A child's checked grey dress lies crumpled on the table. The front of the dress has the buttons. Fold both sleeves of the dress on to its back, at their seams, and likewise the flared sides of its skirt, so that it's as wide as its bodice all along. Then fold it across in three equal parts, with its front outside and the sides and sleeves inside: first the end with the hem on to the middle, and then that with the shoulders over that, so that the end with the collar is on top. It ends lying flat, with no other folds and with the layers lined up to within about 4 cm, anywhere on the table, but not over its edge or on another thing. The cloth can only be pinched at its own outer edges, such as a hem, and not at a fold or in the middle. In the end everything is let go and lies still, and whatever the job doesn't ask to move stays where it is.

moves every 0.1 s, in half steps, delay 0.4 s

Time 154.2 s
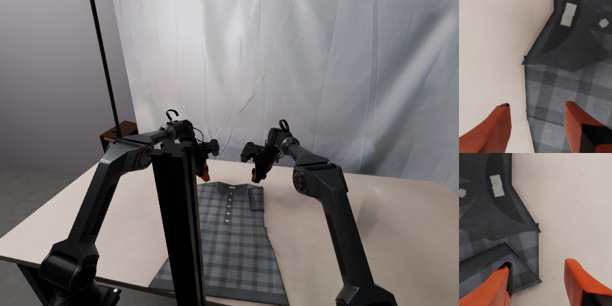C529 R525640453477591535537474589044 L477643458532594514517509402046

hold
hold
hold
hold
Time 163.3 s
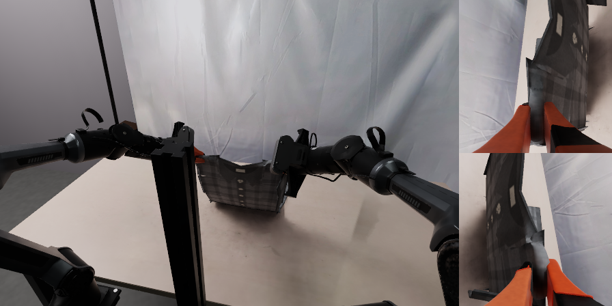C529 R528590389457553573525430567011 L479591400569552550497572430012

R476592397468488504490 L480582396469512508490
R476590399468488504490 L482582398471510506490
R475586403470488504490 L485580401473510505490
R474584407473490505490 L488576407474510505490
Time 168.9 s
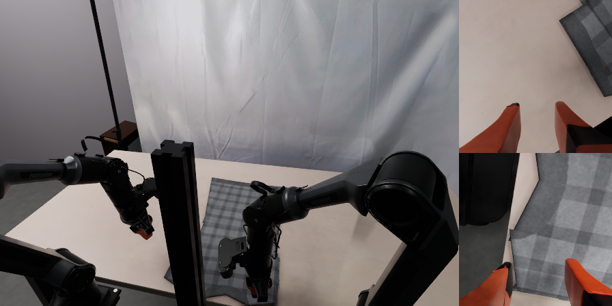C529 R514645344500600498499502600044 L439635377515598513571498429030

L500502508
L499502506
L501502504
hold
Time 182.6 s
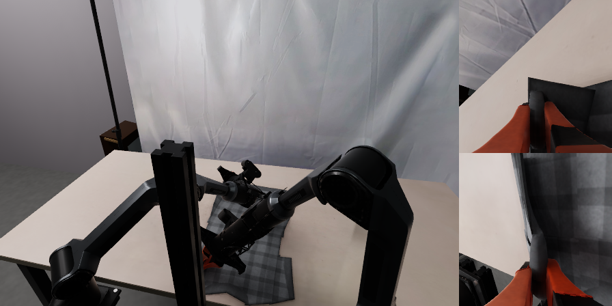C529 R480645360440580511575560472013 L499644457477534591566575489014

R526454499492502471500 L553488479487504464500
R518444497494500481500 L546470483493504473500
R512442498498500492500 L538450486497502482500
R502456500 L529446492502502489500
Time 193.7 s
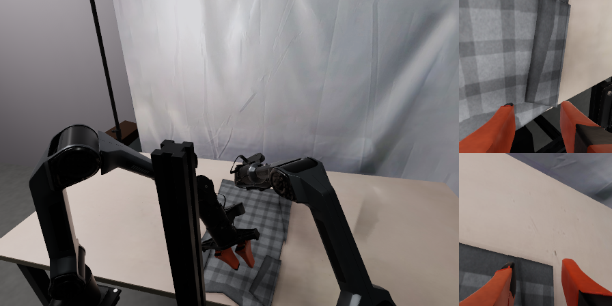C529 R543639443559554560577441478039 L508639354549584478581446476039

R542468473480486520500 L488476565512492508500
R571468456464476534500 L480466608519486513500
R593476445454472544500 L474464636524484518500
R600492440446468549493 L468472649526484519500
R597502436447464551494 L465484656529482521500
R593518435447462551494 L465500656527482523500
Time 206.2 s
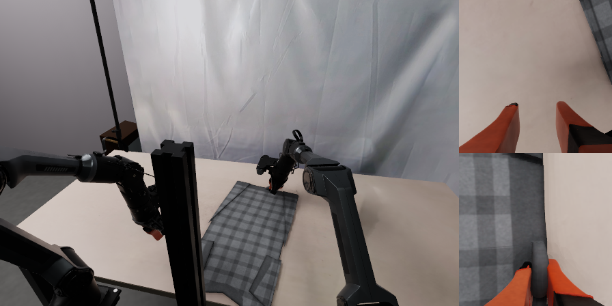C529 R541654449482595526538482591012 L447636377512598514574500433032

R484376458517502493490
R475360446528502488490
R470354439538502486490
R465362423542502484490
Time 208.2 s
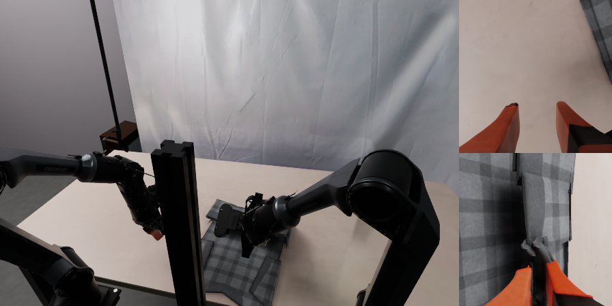C529 R513636383504569572525429566011 L447636377512598514574500433032

R505494505
R505494505
R505494503
R504496501
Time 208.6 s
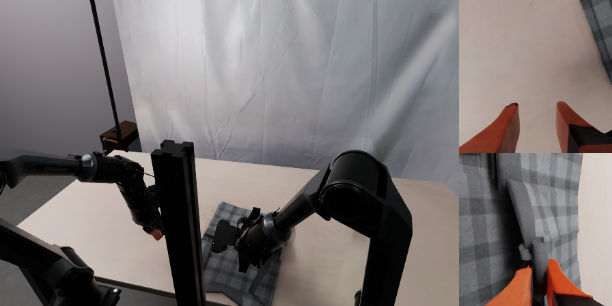C529 R512642381504567574526427564011 L447636377512598514574500433032

hold
hold
hold
hold
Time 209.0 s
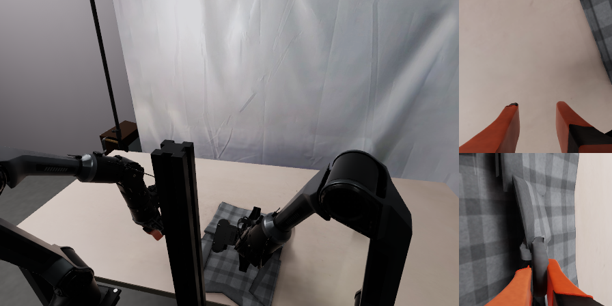C529 R512642381505566575526426563011 L447636377512598514574500433032

hold
hold
hold
hold
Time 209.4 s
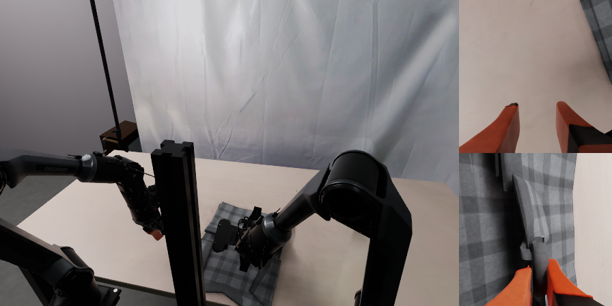C529 R513642382505565576526426562011 L447636377512598514574500433032

hold
R497500496500500500525
R496500493500500500525
R493500485500500500517
R492500479
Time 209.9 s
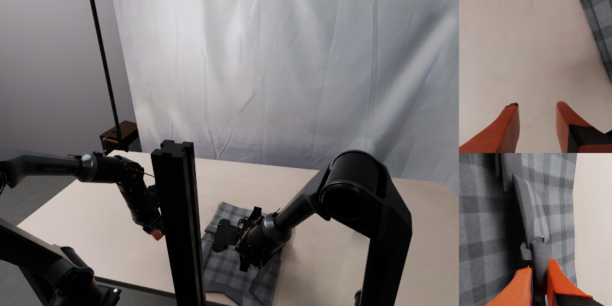C529 R513642382505565576526426562011 L447636377512598514574500433032

R493478477
R494456479
R473444458476492503500
R449444439454482505500
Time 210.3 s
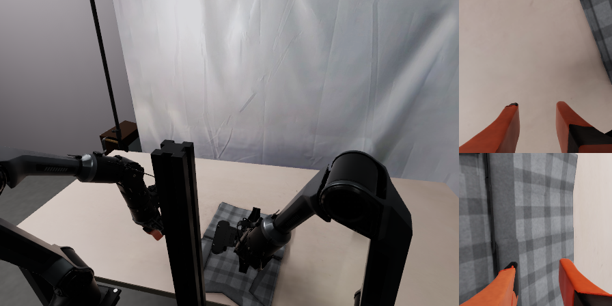C529 R512642380505565576525425562034 L447636377512598514574500433032

R421476410428470508506
R403508391413462513506
R396538384405458517506
R392552385406460518500
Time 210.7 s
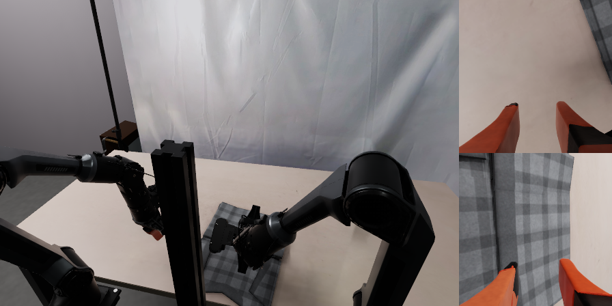C529 R510635375505569572525429566034 L447636377512598514574500433032

R409556410426468517500
R432554436445476513500
R457530470471486510500
R472510493489494508500
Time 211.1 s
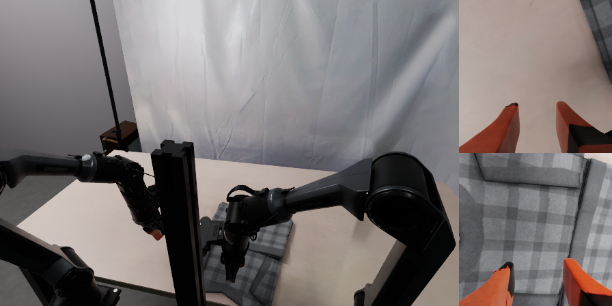C529 R498638358493595531513470594042 L447636377512598514574500433032

R481498506497498507500
R484496511501500506500
R486496511501500506500
R486496511501502506500
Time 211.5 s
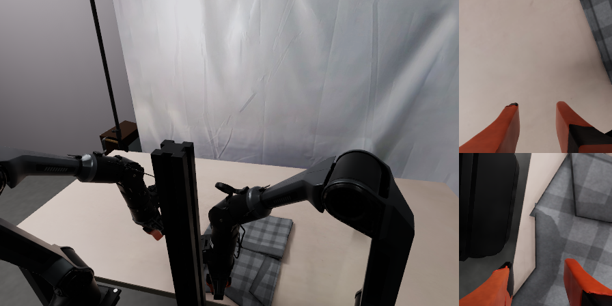C529 R490646346488599500501500600043 L447636377512598514574500433032

R489496508
R491498506
R494498503
R496500503
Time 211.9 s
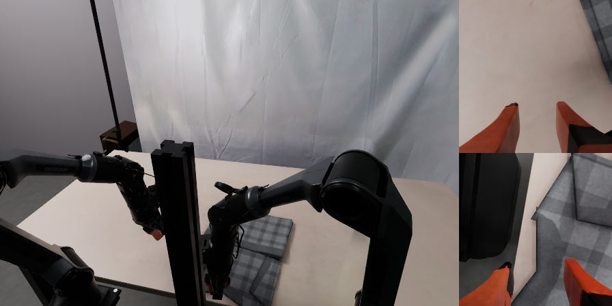C529 R489646346487599499501501600043 L447636377512598514574500433032

R496500503
hold
hold
hold
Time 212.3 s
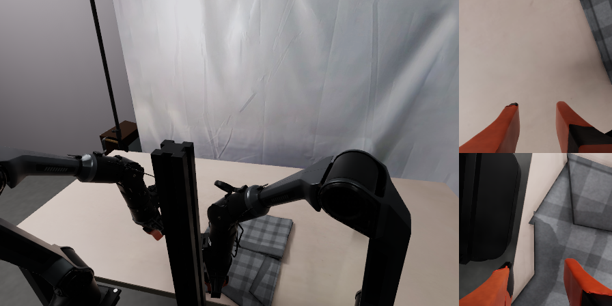C529 R488646347486599499501501600043 L447636377512598514574500433032

hold
R496516499500502500486
R489532498500504500486
R491546498500504500493
R497554494
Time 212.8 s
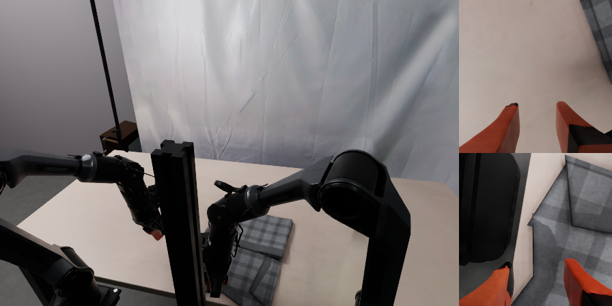C529 R488646347486599499502501600043 L447636377512598514574500433032

R504548491
R509538486
R509524486
R509518486
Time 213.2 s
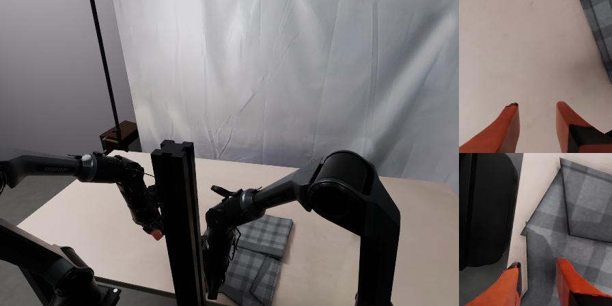C529 R486650348485599501503500600030 L447636377512598514574500433032

R511518486497496496470
R511518486497496496470
R512520487497496496483
R513520491499498496488
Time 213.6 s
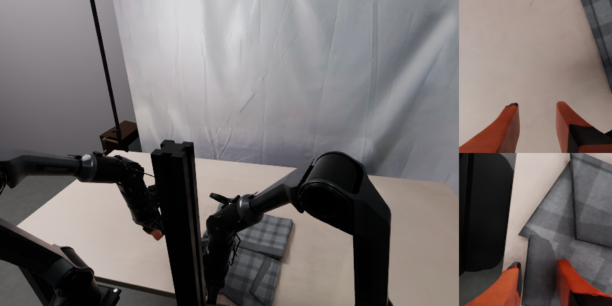C529 R485654349484599501505499600030 L447636377512598514574500433032

R511506492499498496488
R507490495499498496488
R509468494503504506490
R509444496507508517490
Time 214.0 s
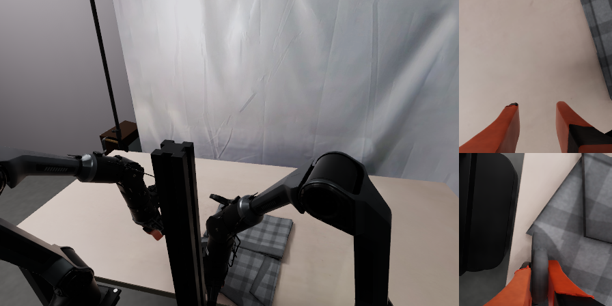C529 R485654348483599500504500600012 L447636377512598514574500433032

R510412500516514528490
R509392504521520535490
R510370508527532533490
R513358512530538527490
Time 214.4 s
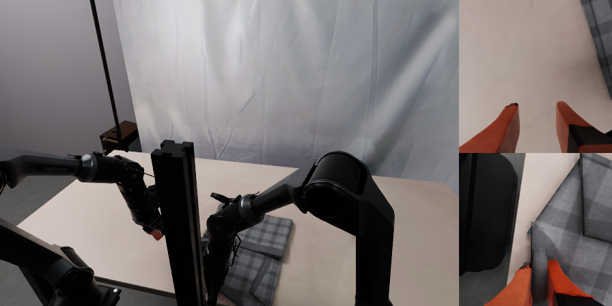C529 R485652347481598501504499600012 L447636377512598514574500433032

R517356523523538516490
R523358532516534509490
R532378561505526505490
R543400583499522504490
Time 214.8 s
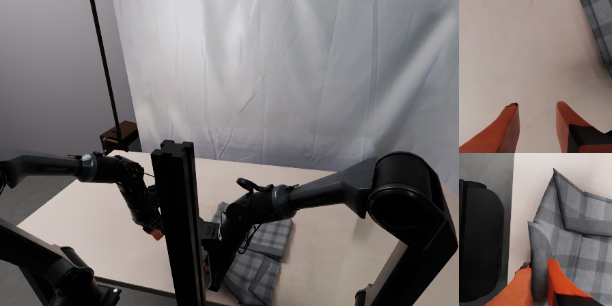C529 R486633349465592517518489598011 L447636377512598514574500433032

R554438608489514504490
R553464614481510506490
R552496620471502508490
R551514623463500511490
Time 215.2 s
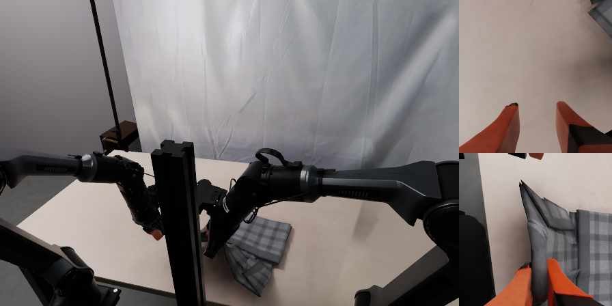C529 R489611357464588532537482591011 L447636377512598514574500433032

R545540615464496525490
R541560606468496537490
R535574595474496542490
R530578588477498541490
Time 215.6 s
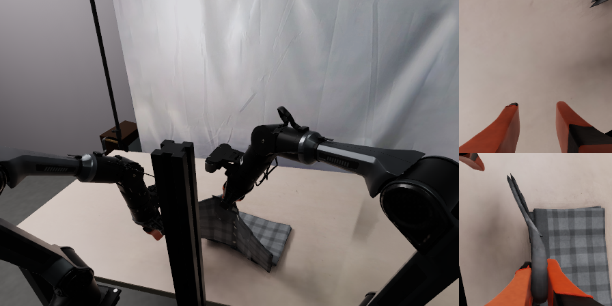C529 R497605379462589525545494589011 L447636377512598514574500433032

R519584568481498528490
R514586550481498518490
R506570531485498509490
R504552522489498506490
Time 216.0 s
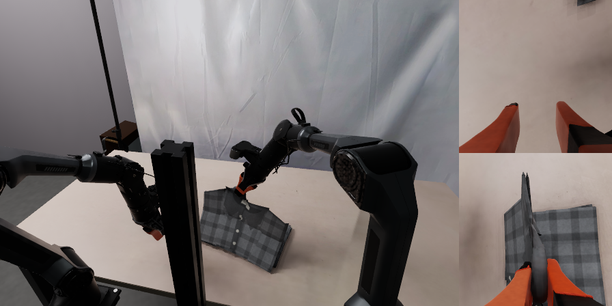C529 R506617399446584509545519587011 L447636377512598514574500433032

R500524508493498504490
R498506500
R495496495
R496492493
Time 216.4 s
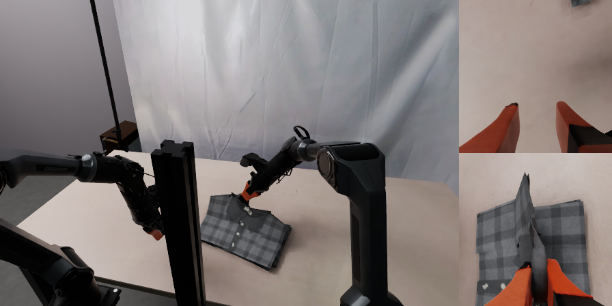C529 R509632408439579502544532584011 L447636377512598514574500433032

R496494493
R496494491
R496496493
R497496496
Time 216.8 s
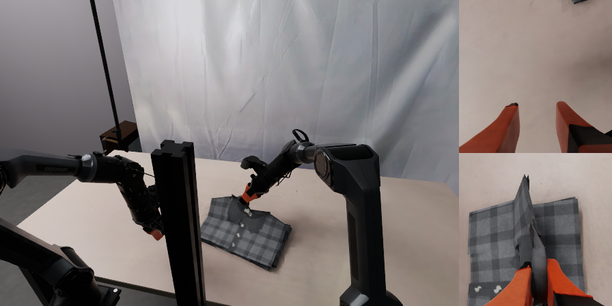C529 R509635410438579501544533584011 L447636377512598514574500433032

R500496498
hold
hold
hold
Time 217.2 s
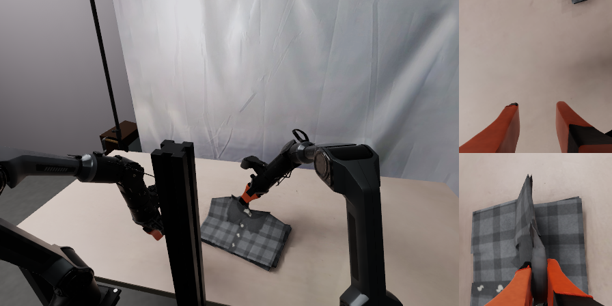C529 R509634409438578500543534584011 L447636377512598514574500433032

hold
R501498504502500502525
R504498509502500502525
R505498517502500500517
R509500523
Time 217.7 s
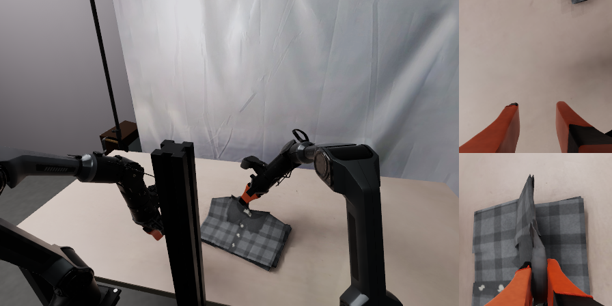C529 R509634409438578499543535584011 L447636377512598514574500433032

R510478520503504495500
R512458518506508491500
R558444497502522479500
R603434476498536470500
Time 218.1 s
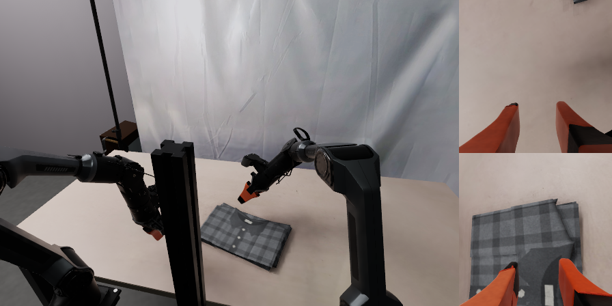C529 R509633411437577501543533584034 L447636377512598514574500433032

R644460457493548463500
R667494447488556460500
R673526446488558458500
R676538449490560457500
